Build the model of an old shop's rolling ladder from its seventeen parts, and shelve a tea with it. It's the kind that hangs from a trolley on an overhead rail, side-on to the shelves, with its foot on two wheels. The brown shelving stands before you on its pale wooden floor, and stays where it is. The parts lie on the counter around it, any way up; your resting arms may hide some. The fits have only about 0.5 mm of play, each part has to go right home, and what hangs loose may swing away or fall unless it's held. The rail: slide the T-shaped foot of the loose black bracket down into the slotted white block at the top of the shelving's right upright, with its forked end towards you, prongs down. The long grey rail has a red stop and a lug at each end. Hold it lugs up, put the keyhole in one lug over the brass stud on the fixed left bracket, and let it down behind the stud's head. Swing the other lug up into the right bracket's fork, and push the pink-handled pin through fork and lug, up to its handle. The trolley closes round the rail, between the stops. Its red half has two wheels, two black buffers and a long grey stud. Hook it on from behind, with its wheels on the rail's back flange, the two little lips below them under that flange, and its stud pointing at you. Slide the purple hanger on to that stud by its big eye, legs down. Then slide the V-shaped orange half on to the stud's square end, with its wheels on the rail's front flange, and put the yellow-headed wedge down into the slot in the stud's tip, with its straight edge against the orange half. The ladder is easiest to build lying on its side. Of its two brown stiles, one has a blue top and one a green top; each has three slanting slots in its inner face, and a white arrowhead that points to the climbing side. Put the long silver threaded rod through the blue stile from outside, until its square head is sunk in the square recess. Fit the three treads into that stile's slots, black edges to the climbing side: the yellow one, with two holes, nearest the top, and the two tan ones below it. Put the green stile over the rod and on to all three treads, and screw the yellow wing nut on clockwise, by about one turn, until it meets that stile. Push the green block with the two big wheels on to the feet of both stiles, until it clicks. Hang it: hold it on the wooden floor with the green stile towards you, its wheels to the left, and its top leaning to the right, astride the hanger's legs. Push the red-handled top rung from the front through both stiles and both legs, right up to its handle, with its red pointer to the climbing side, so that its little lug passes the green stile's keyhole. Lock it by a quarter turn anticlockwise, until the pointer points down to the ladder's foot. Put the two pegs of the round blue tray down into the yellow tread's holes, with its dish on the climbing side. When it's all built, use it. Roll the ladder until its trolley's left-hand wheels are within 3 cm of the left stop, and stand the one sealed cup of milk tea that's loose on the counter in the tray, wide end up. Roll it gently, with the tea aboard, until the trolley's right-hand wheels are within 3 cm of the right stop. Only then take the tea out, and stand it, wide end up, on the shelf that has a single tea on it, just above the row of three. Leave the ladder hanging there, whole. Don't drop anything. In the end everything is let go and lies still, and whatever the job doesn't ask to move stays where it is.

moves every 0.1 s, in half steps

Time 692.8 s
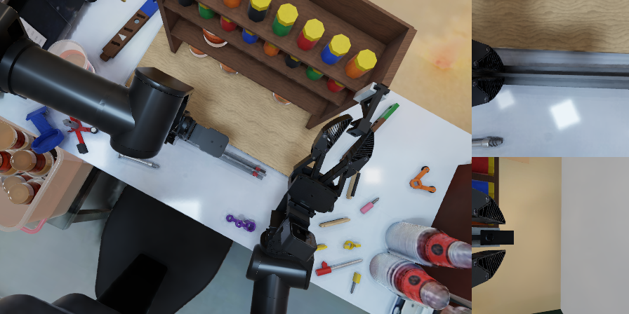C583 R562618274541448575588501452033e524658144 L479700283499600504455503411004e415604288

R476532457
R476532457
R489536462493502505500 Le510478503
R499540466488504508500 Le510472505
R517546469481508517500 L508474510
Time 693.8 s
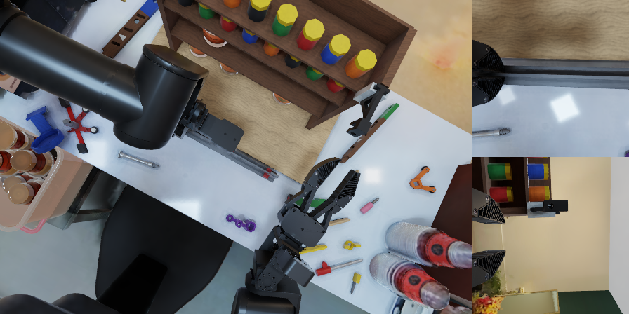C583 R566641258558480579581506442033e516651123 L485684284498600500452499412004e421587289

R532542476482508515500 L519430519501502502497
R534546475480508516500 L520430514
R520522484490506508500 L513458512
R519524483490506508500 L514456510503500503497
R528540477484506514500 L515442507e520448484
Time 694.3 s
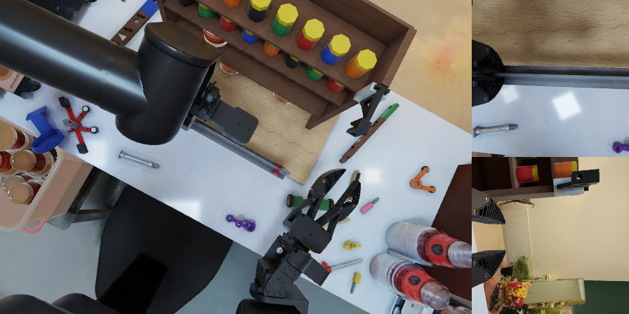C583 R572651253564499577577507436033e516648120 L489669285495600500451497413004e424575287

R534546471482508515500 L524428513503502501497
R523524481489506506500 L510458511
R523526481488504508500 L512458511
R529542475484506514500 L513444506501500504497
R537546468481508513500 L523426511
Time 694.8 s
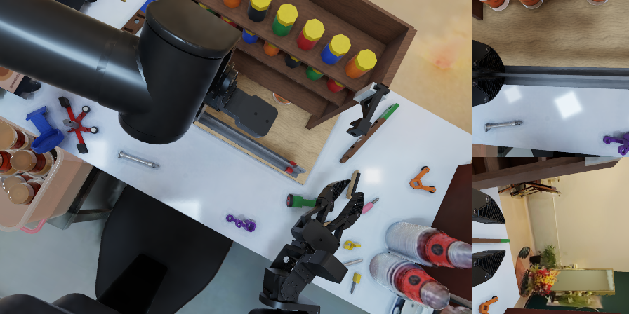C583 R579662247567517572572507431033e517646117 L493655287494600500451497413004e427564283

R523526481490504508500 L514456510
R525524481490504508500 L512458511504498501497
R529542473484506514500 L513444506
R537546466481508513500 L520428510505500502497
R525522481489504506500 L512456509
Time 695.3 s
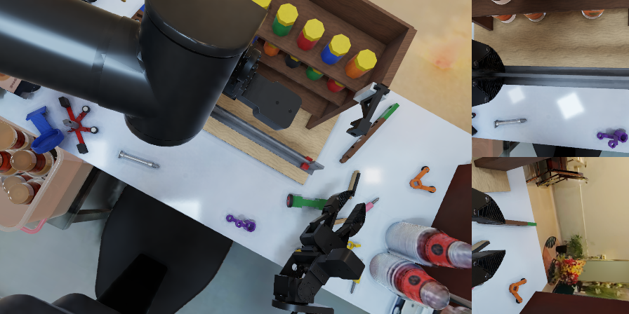C583 R585672241568534566568505427033e519646117 L497641288492600502451498413004e430554278

R526526478490504508500 L512460509
R532544470484506514500 L513448508501498504497
R541548465482508515500 L519436512505498502497
R541544466482508515500e514508516 L518460521
R542548464481508517500e517510519 L517482530
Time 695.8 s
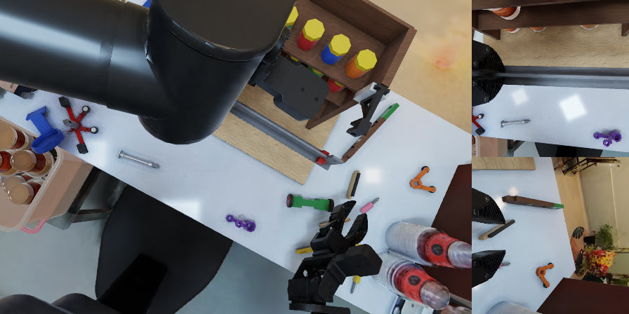C583 R591683234565550557565504424033e522646118 L500630289491600503451498413004e433548273

R540540469484508516500 L513492530
R539538471484506514500 L516496533
R536536475484504516500 L516498535e515522505
R533528480486504514500 L513502530e514526510
R527516486490504508500 L510506516
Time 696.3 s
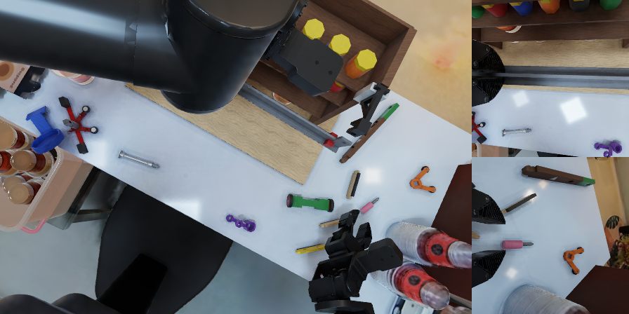C583 R599695226557569545560502420033e529647123 L504629297491600504452499412004e436551273

R521514499 L505502507
R519514506 L501502502
R515516507499500503500
R513512506 Le501514508
R510510505 Le501518510
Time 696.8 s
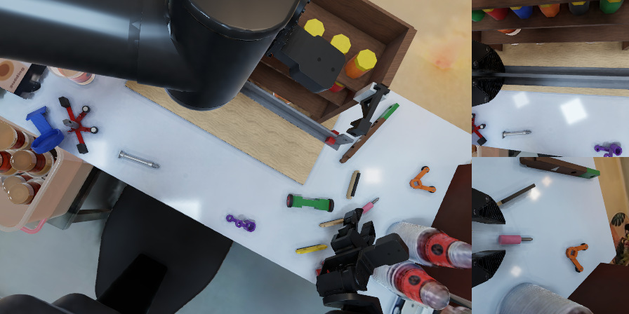C583 R603698227557570543560501420033e531648126 L505629298491599504452499413004e437553274

R506508504 L501504497
R506506504
R508506506
R508506506
R506506504498500501500
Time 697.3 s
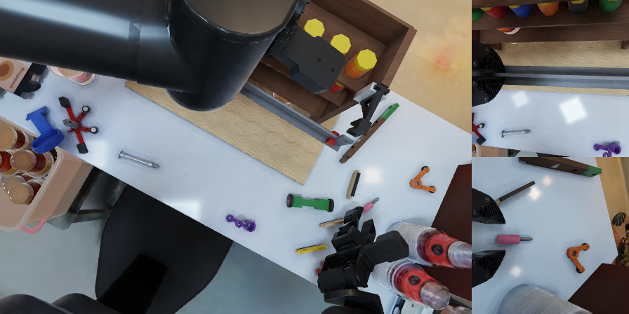C583 R604700228556570543560501420033e532648127 L505629298491600504452499413004e436554275

R503502503
Le500510506
Le500510506
hold
hold
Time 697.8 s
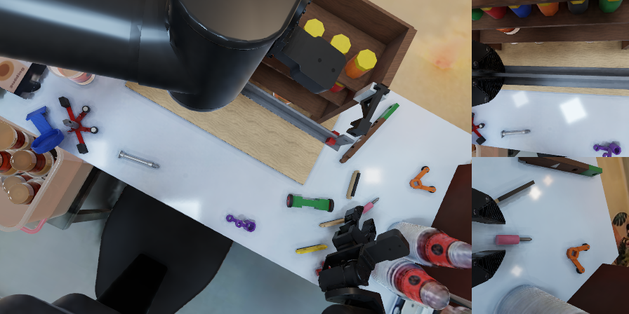C583 R604701228556571543560501420033e533648128 L505629298491600504452499412004e436555275

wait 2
L499500503501500502497
L500502506
L503502509
L503500509
L505500509
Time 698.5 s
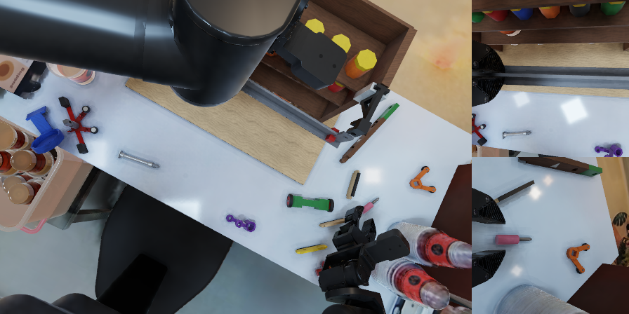C583 R605701228556571543560501420033e533648128 L505629299490599504452499412004e437556275

L506500511
L505502509e506518506
L505502509e505518507
L504502505
L503502501
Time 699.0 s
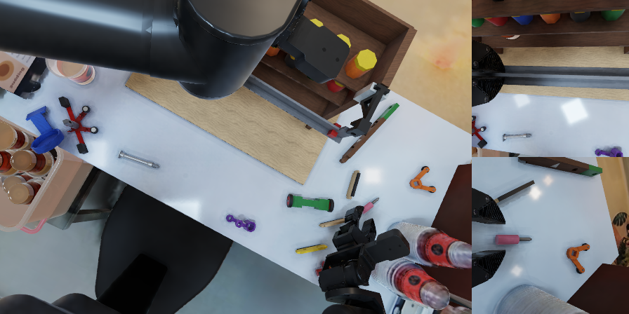C583 R605701228556571543560501420033e533648128 L506630301490599504452499412004e438558276

L503504501
L503506501499502498497
L502506499499502496497
L500504500
Le498510505
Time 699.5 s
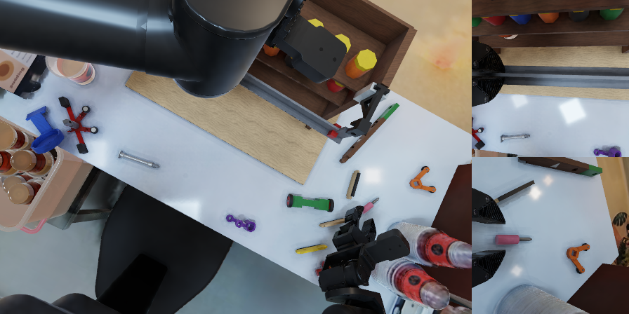C583 R605701228556571543560501420033e533648128 L506631301491600503451498413004e437559277

hold
hold
hold
hold
L502500499498500501497
L502498499
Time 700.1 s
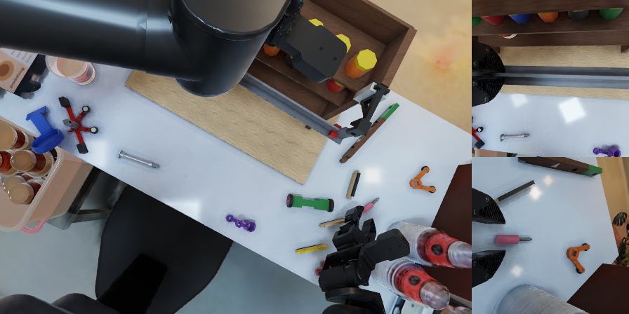C583 R605701228556571543560501420034e533648128 L506631301491600502451498413004e437560277

L502498499497500499497
L502496499
L502494499
L502494499499500496497
L504492499
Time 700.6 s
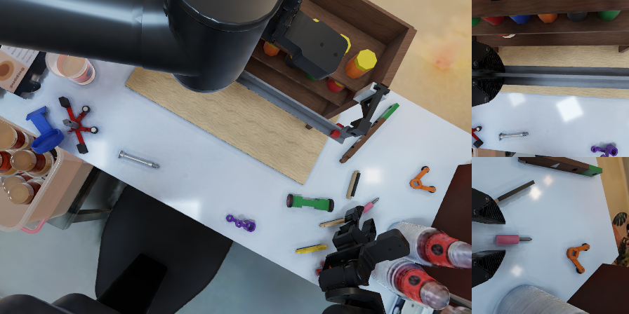C583 R605701228556571543560501420034e533648128 L506630301492600501452497413004e436560277

L504490499496500495497
L504490499496500495497
L504490499498500494497
L502494499
hold
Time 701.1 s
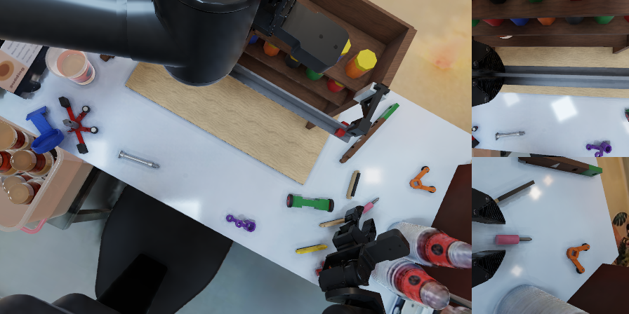C583 R605701228556571543560501420034e533648128 L507628301496600499452497413004e434560278

hold
hold
R510514503
R520528508502500499500
R524534515
R523532517
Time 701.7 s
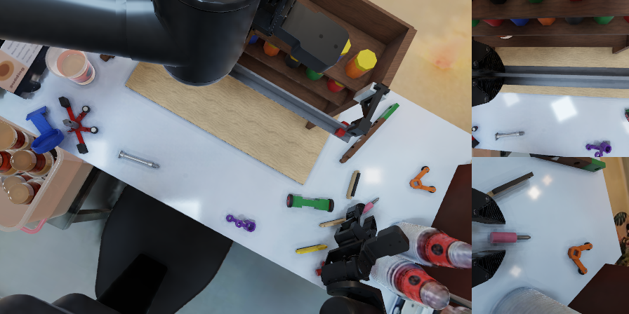C583 R608706230556570543560501420034e534649130 L507628301496600499452497412004e434560278

R521524516
R517518513
R509508507500500500467
R501502504500500500467
R498502501500500500476
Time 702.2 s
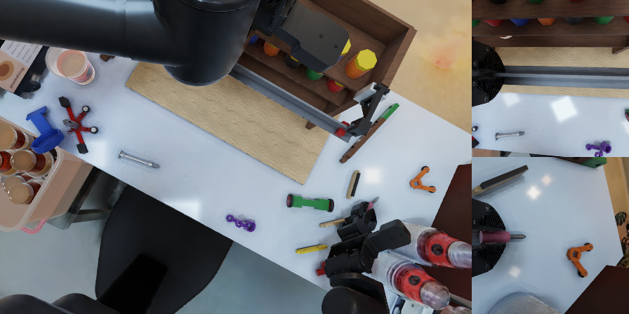C583 R611709232557570543560501420016e536649133 L507628301496600499452497412004e434559278

R497502499500500500485
R499502498500500500485
R499502498500500500485
R497490499
R497480499
R502462499
R504452499
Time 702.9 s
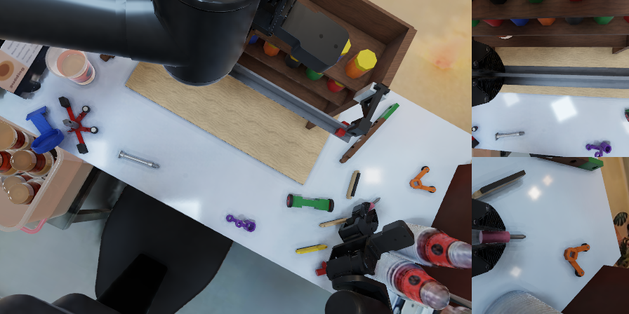C583 R610704232556571543560501420016e536649133 L507628301496600499452497412004e434559278

R504448501
R504448501
R504466501
R505484502
hold
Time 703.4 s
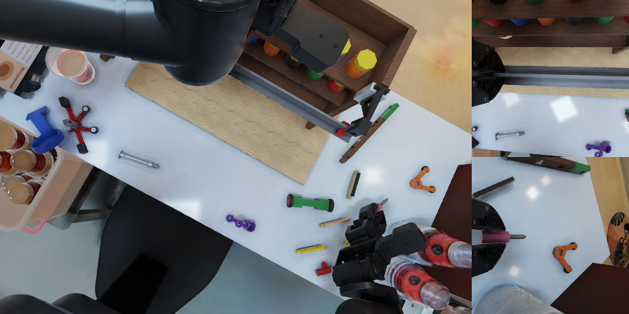C583 R611697232556570543560501420016e538648133 L507628301496600499452497412004e434559278

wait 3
R484478508506498504490
R468458518509494507490
R451436524514492510490
R440424528517490513490
R438416528517488513490
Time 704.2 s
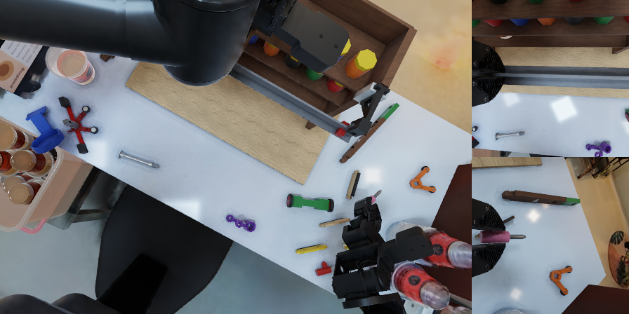C583 R599683238546570554565516425016e537648132 L507628301496600499452497412004e434559278

R439412526517488513490
R439408526519488512490
R438410524519490512490
R438412522517490513490
R435412521518488515490
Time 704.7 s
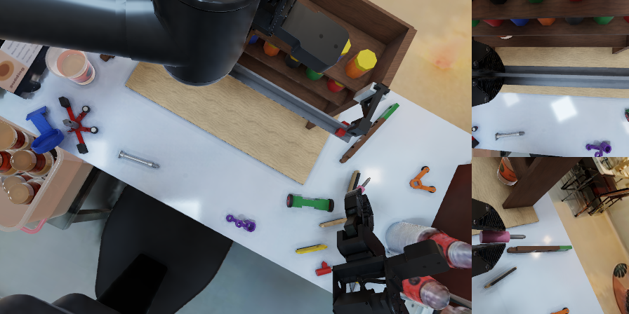C583 R580661244529566570569536437016e538648133 L507628301496600499452497412004e434559278

R439410519517488513490
R440410517515488514490
R436408516516486516490
R437410514516488516490
R438412511514488516490
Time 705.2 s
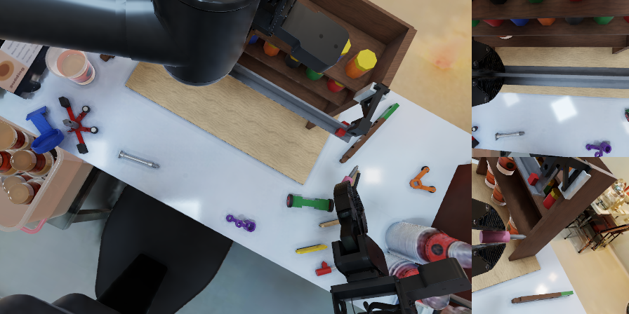C583 R563638249510558581568556452016e544644133 L507628301496600499452497412004e434559278

R436410510515486518490
R438414505513486519490
R439418500512486521490
R471448514507492514490
R503478527504498505490e532474506
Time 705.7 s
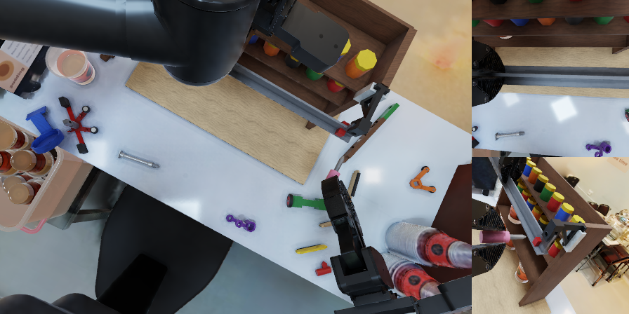C583 R550621250493550586563570465016e550640134 L507628301496600499452497412004e434559278

R508492523e524480502
R508500516
R508500516
R508500516
R507500514
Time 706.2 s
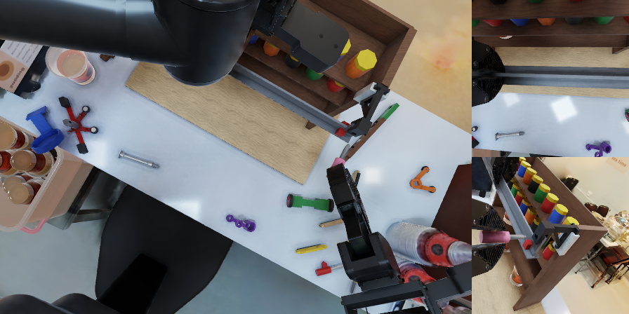C583 R552620256492550587562570465016e555636136 L507628301496600499452497412004e434559278

R507500513
R506500511
R506500511
R508500510
R505500507
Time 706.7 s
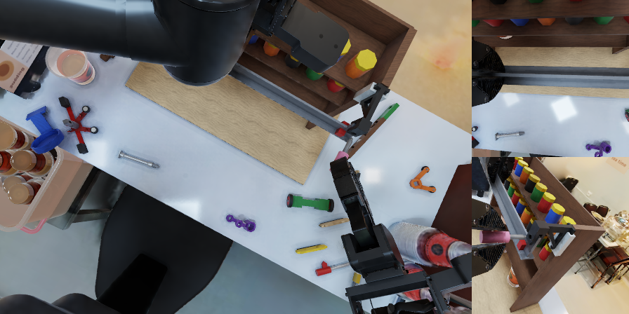C583 R553620258492550587562570465016e557635138 L507628301496600499452497412004e434559278

hold
hold
hold
R503500503
R505500507498500501490
R506500511
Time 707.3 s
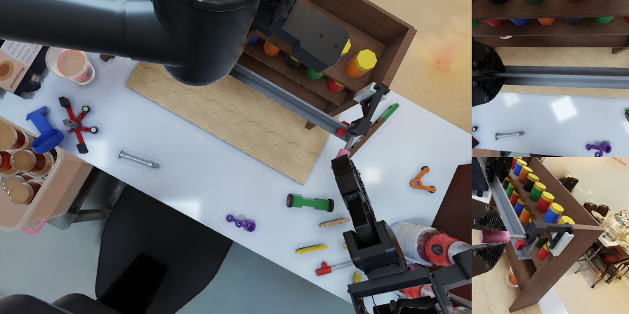C583 R554620259492550586562570465016e558634138 L507628301496600499452497412004e434559278

R506500511
R507500513
R507500513
R507500513
R508500512
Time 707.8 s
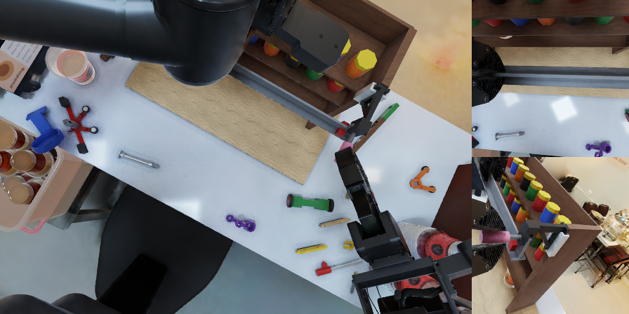C583 R555620262492550586562570465016e560633140 L507628301496600499452497412004e434559278

R509500514
R509500514
R507500513
R506500511
R506500511
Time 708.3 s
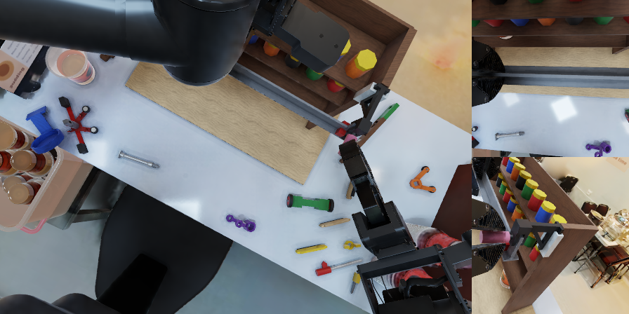C583 R557620265492550586562570465016e561632142 L507628301496600499452498412004e434559278

R506500511
R506500511
R505500507
R503500503
hold
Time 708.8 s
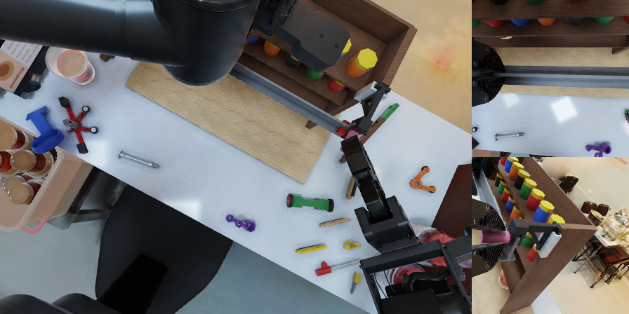C583 R558620266492550586562570465016e563631143 L507628301496600500452498412004e434559278

hold
R501500502500500500517 L499502498498500501519
R501500502500500500517 L499502498498500501519
R501500502500500500515 L498502501500500500516
R503500501500500500507 L495502504500498500506
L495502504
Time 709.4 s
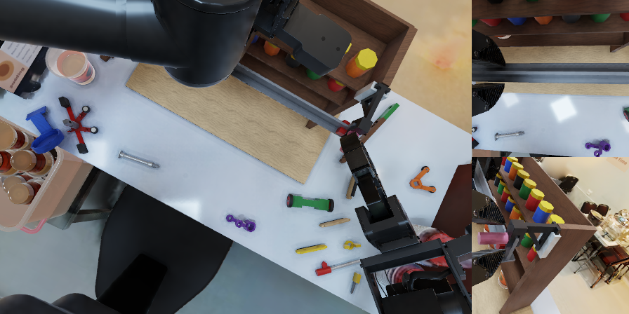C583 R558619267492550586562570465031e563631143 L507628300497600499450498413022e434559278

L496502506
L496504506
L496504506
R500492483 L496480506
R501482468 L499454509
R504478463 L495440493496496501500
R506480462 L488440477489496504500
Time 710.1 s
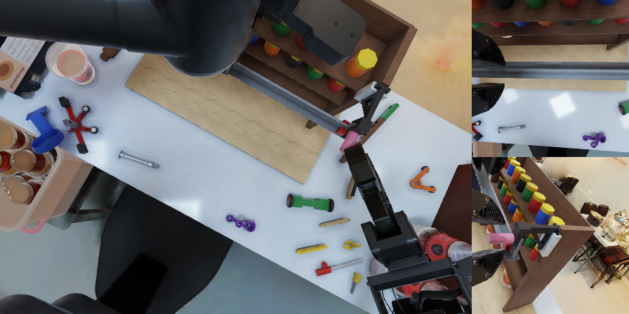C583 R558617262491550586562570465032e562630141 L507620299496600497451495413022e435556276

R505486471 L488456479491496503500
R502492463 L485478469486494503500
R497496450 L476490445475494507500
R498498452 L475492447477496506500
R495510455 L476504449479494505507
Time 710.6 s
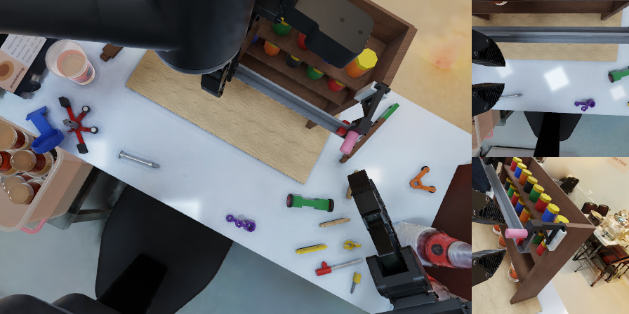C583 R558615251492550586563570465032e558632135 L503613286492597478454477414022e434552275

R492522454 L476514443475494507507e492494501
R490524455 L476520443475496509505e494496500
R494514472e475508473 L482512474489496506500
R495512479e481504475 L486510477491496503500
R496516478 L486512473489496504500
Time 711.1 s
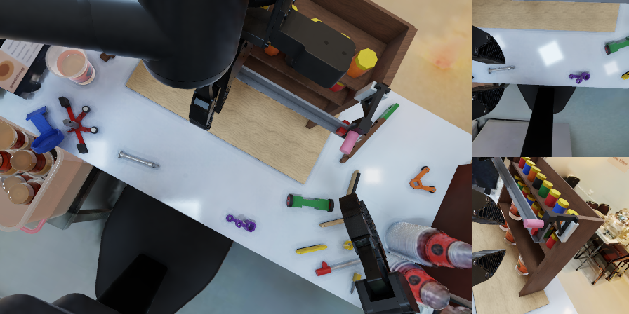C583 R557619243492550586563570465032e551636129 L499616274488592463457461418028e432552275

R495516479 L486512473489496504500
R494512483 L488510479491496503500e496494499
R495508487 L488508485492496503500e495490498
R496506489 L489506493495498504500
R499506490 L491506493
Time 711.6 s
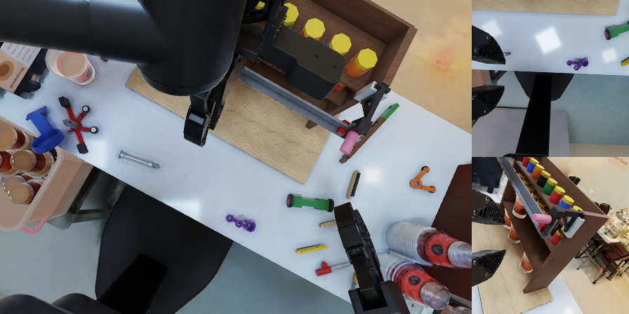C583 R556621239492550586562570465032e546638127 L497618269486589456458455421028e432552276

R499506490 L494506494496496501500
R497506492 L494504494
R497504492 L494504496496496501500
R497504492e493496486 L494506494494498502500
R497504492e493496486 L494506496e499492496
